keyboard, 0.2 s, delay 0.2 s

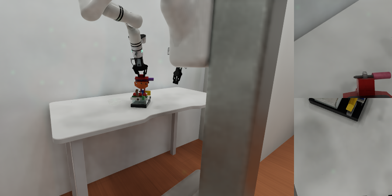R 198 144 1042, -21 98 -7, -25 1 97, 33. L -34 87 944, 11 82 56, 98 -1 -18, 28. Camera 273, 0 24 97, 100 0 0

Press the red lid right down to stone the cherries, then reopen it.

L> d1 f1 w9 k1 x7
